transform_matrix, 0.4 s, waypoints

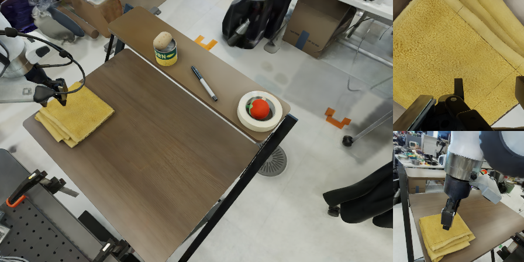R 503 315 81, 1 0 -100, -70 72 0, 52. Camera 460 -276 710, 35 29 -89, 65 -76 0
matrix: -0.717 -0.697 0.007 0.503 -0.697 0.717 0.003 0.315 -0.007 -0.002 -1.000 0.081; gripper: 0.052

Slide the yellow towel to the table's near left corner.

matrix: -0.710 -0.704 -0.006 0.498 -0.704 0.710 0.004 0.312 0.001 0.007 -1.000 0.183; gripper: 0.088
